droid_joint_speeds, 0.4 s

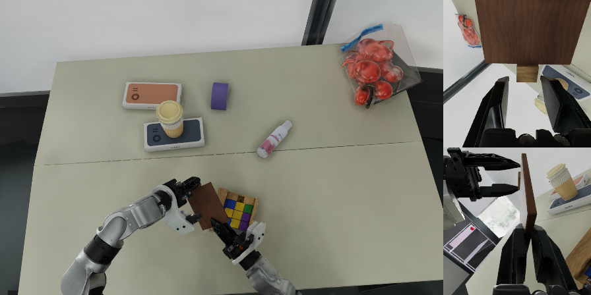R joints -15 -32 44 -23 68 -9 -5, 282 30 155, 71 68 17, 60 -47 -64, 6. L joints -63 66 -32 -7 24 -27 -57, 355 85 203, 60 -48 -64, -12 74 -66, 32. Camera 48 -8 1058, 43 3 -90, 3 -100 -2

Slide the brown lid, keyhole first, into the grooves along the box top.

[-0.16, -0.63, -0.19, -0.05, -0.01, 0.16, 0.30, 1.00, 0.10, 0.33, 0.22, 0.08, -0.62, -0.30, -0.03, 0.59]
